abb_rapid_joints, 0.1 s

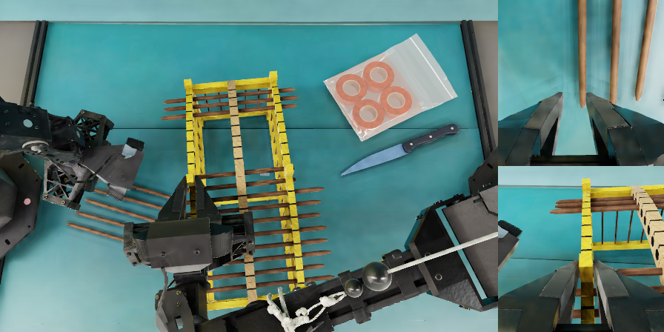R joints 22 50 -39 -69 100 106, -4 85 190, 95 10 -31, 10 -99 -3, 9. L joints 17 -11 61 1 37 34, 60 271 30, 2 -4 -100, -96 29 -3, 16. Camera -135 6 694, 29 1 -96, 0 -100 -1
T_ROB_R: MoveAbsJ [21.6,49.8,-39.1,-69.0,99.7,106.2], vmax, fine, tool0;
T_ROB_R: g_MoveTo 9.2;
T_ROB_L: MoveAbsJ [17.1,-10.9,61.4,0.8,36.7,33.5], vmax, fine, tool0;
T_ROB_L: g_MoveTo 16.3;

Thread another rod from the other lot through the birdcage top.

T_ROB_R: MoveAbsJ [21.4,50.9,-39.4,-68.1,99.6,105.6], vmax, fine, tool0;
T_ROB_R: g_MoveTo 0.0;
T_ROB_L: MoveAbsJ [17.1,-10.5,62.5,1.0,36.7,33.5], vmax, fine, tool0;
T_ROB_L: g_MoveTo 17.0;
